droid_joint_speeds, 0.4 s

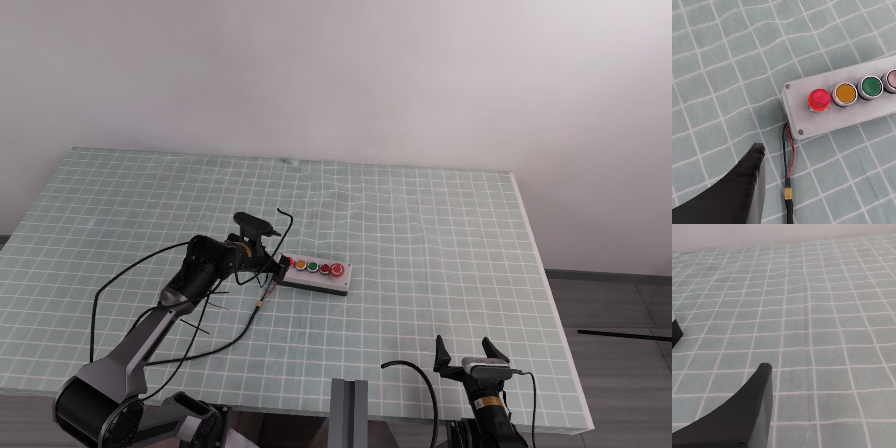R joints 3 -2 1 11 21 -2, 175 -270 135, 95 9 -31, 6 -99 -10, 100. L joints -23 74 -67 3 53 1, 317 178 215, 50 -20 -84, -38 -92 0, 99. Camera -84 8 935, 57 2 -82, 6 -100 2

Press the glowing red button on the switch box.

[0.00, 0.00, 0.00, 0.00, 0.00, 0.00, 0.00, 0.00, 0.00, 0.00, 0.00, 0.00, 0.00, 0.00]
